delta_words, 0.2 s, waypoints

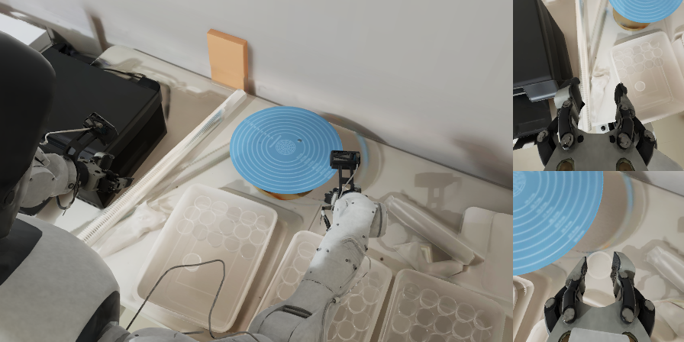R 219 1026 686, 3 68 74, 100 0 -4, 43. L -309 869 631, 45 71 54, 77 0 -64, 57. Camera 1108, 0 81 59, 100 0 0

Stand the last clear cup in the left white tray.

R left 13 up 41 near 31 cw 1 close 7 L right 0 tipaway 0 open 1
